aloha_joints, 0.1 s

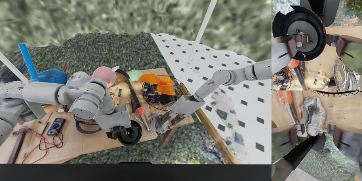R joints -2 55 131 83 -49 32 6, 421 -219 744, -7 37 -93, 14 -92 -37, 101. L joints 14 82 -1 -108 -78 86 71, 325 84 769, -5 -12 -99, -15 98 -11, 62. Torso joints 300. Base. Head 0 50. Camera 62 -2 1522, 64 0 -76, 0 -100 0
[0.242, 1.436, -0.018, -1.877, -1.365, 1.509, 1.234, 0.61, -0.035, 0.956, 2.290, 1.449, -0.854, 0.557, 0.107, 1.00, 0.300, 0.000, 0.000, 0.000, 0.001, 0.872]

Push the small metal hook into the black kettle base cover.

[0.266, 1.381, -0.046, -1.885, -1.357, 1.525, 1.291, 0.60, -0.035, 0.956, 2.290, 1.449, -0.854, 0.557, 0.107, 1.00, 0.300, 0.000, 0.000, 0.000, 0.002, 0.874]
